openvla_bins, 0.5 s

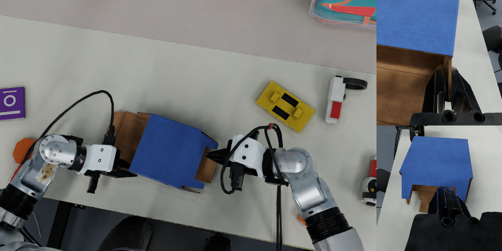R 48 58 821, -83 -6 55, 24 -94 25, 0. L -115 95 871, 83 28 49, -16 95 -27, 5. Camera 899, 0 -25 -97

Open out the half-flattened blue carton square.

121 135 126 128 132 143 1 128 128 128 128 128 128 6
